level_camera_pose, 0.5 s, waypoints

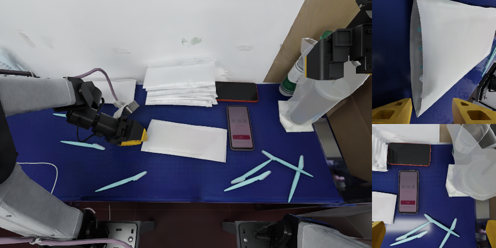R 271 242 230, -1 88 47, 100 0 1, 94. L -144 509 207, 74 66 -11, 66 -75 -9, 35. Camera 541, -1 89 45, 100 1 0
R568560308499588547600500501094 L464627302574566489566425491035

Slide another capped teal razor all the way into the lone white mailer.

L451613303576565496565424496078
